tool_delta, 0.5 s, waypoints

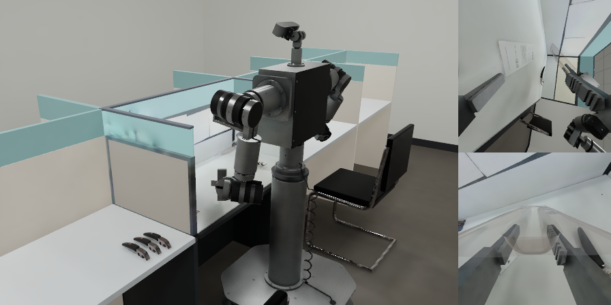R 46 746 2173, -62 65 43, 70 22 68, 34. L -31 824 1835, 1 30 95, 0 -95 30, 78. Camera 906, 0 34 94, 100 0 0

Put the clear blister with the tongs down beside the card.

R475449519523523470466 L500500500
